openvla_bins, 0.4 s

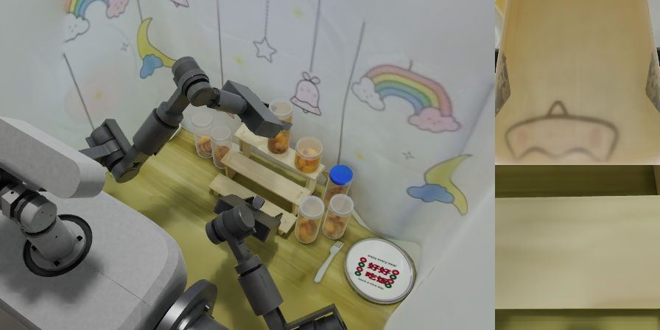R 52 132 1272, 40 -8 91, 83 45 -33, 94. L 88 -130 1164, 60 7 80, -56 -68 48, 64. Camera 1176, -1 -57 -82

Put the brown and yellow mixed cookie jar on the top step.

128 128 128 128 128 128 255 128 129 132 128 128 128 145
